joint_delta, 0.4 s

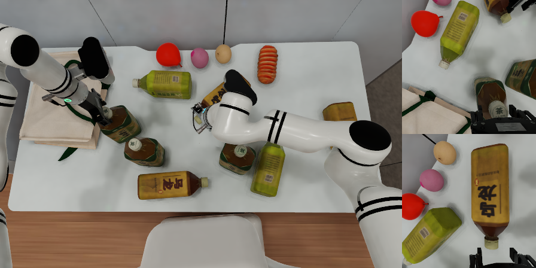R joints 72 106 40 67 55 -63 -60, 403 21 93, 27 22 -94, -71 -61 -35, 53. L joints -50 -81 95 65 -61 -105 46, 395 284 188, 2 -5 -100, -92 -38 0, 52. Camera 155 -6 848, 25 4 -97, -1 -100 -4

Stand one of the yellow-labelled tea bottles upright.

R500533494436497534472501 L500500500499500501501501
